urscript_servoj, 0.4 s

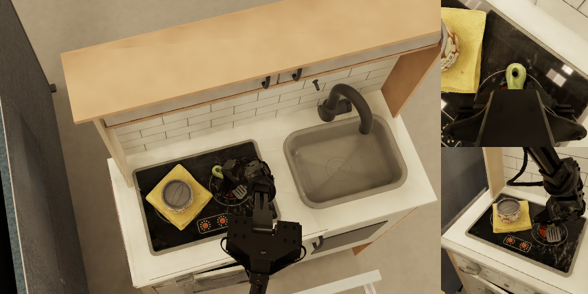R joints -18 24 26 58 34 -109, 351 -41 24, 38 34 -86, 66 -75 0, 33. Camera -1 47 1123, 36 -8 -93, -21 -98 0
servoj([-0.3228, 0.4161, 0.4580, 1.0109, 0.5866, -1.9058])
rq_move(105)

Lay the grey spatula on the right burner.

servoj([-0.3229, 0.3674, 0.4523, 0.9291, 0.6130, -1.8131])
rq_move(103)
